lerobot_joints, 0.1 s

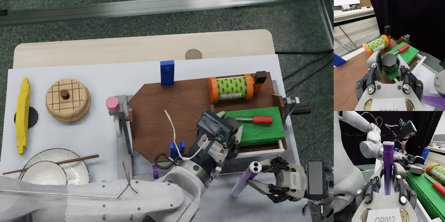R joints 10 -21 -64 -109 -45 -19 -63, 297 -125 209, 18 96 21, 98 -19 0, 23. L joints 31 -66 11 -109 18 48 12, 423 -106 188, 75 -64 -17, -65 -76 1, 40. Camera 129 62 1014, 37 -3 -93, -7 -100 0
{"right_j1.pos": 9.9, "right_j2.pos": -20.7, "right_j3.pos": -64.5, "right_j4.pos": -109.3, "right_j5.pos": -45.4, "right_j6.pos": -19.1, "right_j7.pos": -63.4, "right_grip.pos": 18, "left_j1.pos": 30.6, "left_j2.pos": -66.4, "left_j3.pos": 11.5, "left_j4.pos": -108.5, "left_j5.pos": 18.2, "left_j6.pos": 48.2, "left_j7.pos": 11.5, "left_grip.pos": 31}

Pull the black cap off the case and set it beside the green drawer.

{"right_j1.pos": 9.9, "right_j2.pos": -20.7, "right_j3.pos": -64.5, "right_j4.pos": -109.3, "right_j5.pos": -45.4, "right_j6.pos": -19.1, "right_j7.pos": -63.4, "right_grip.pos": 0, "left_j1.pos": 31.2, "left_j2.pos": -66.7, "left_j3.pos": 11.8, "left_j4.pos": -107.7, "left_j5.pos": 18.4, "left_j6.pos": 47.8, "left_j7.pos": 12.0, "left_grip.pos": 0}
